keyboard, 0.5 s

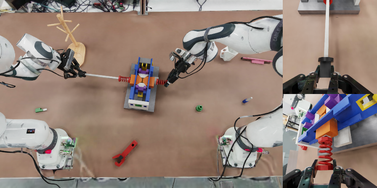R 148 930 404, -58 61 -54, 10 70 70, 34. L -383 939 476, 51 86 -7, -13 0 -99, 24. Camera 1039, 0 94 34, 100 0 0

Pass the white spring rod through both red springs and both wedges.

R> a10 f7 s4 x34 L> x24
